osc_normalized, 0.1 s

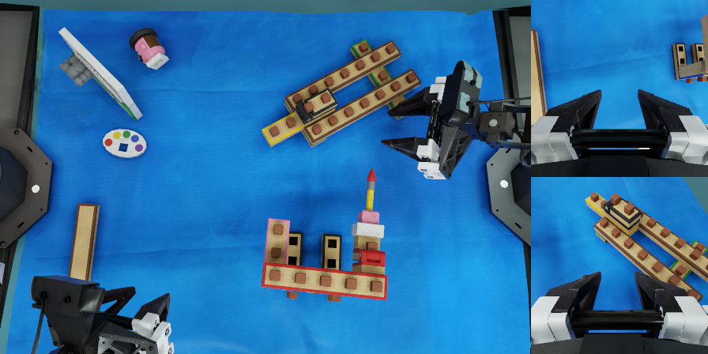R 87 -202 65, 21 77 -60, 96 -27 0, 47. L -177 173 117, 57 -32 -76, -16 -95 28, 52. Camera -163 15 770, 23 -1 -97, 0 -100 1

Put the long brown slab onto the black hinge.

[0.000, 0.000, 0.000, 0.000, 0.000, 0.000, -0.51, -0.036, 0.048, -0.020, 0.027, -0.013, 0.019, -0.64]
